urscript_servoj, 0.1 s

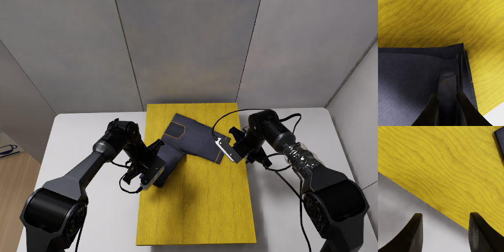R joints 19 109 -85 0 67 -109, 362 -176 141, 2 5 -100, 79 61 5, 33. L joints -21 108 -80 -16 68 114, 316 126 137, -12 -23 -97, -78 62 -5, 12. Camera -12 15 941, 53 -1 -85, -2 -100 0
servoj([0.3291, 1.9068, -1.4863, 0.0082, 1.1743, -1.9062]) # right
rq_move(170) # right
servoj([-0.3612, 1.8936, -1.3926, -0.2771, 1.1814, 1.9956]) # left
rq_move(225) # left

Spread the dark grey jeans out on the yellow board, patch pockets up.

rq_move(171) # right
servoj([-0.4106, 1.9251, -1.4349, -0.2793, 1.1735, 1.9943]) # left
rq_move(255) # left
